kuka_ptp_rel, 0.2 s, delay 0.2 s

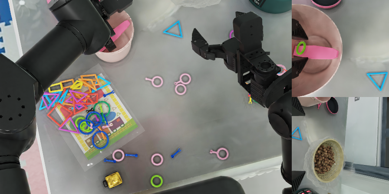R joints 2 -13 -9 -146 -33 83 -11, 483 -230 226, 80 13 -58, 15 -99 -1, 108. L joints -86 7 -108 -54 54 55 -30, 572 44 68, 16 -6 -98, -93 -35 -14, 38. Camera 154 27 1110, 20 -5 -98, -25 -97 0

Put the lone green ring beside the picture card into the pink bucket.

L: PTP_REL {A1 -0.03, A2 0.11, A3 0.08, A4 -0.10, A5 0.03, A6 0.05, A7 0.08}
L: GRIP(42.1)
